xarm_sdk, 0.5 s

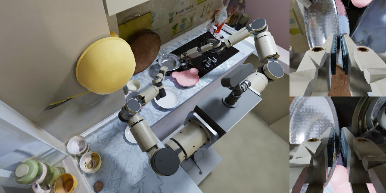R 539 -251 120, 60 42 -69, -22 -73 -64, 8. L 516 -84 126, 44 -72 -54, -28 46 -84, 6. Camera -67 571 1070, 43 -33 -84, -61 -79 0
right.set_servo_cartesian([539.3, -251.3, 120.5, -136.9, -20.1, -34.9])
right.set_gripper_position(89)
left.set_servo_cartesian([515.9, -83.7, 126.3, -122.5, -0.2, -148.7])
left.set_gripper_position(67)

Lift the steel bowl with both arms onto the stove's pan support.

right.set_servo_cartesian([538.2, -279.8, 120.5, -136.8, -20.2, -35.1])
right.set_gripper_position(0)
left.set_servo_cartesian([515.5, -111.7, 126.1, -119.9, 0.0, -148.8])
left.set_gripper_position(0)
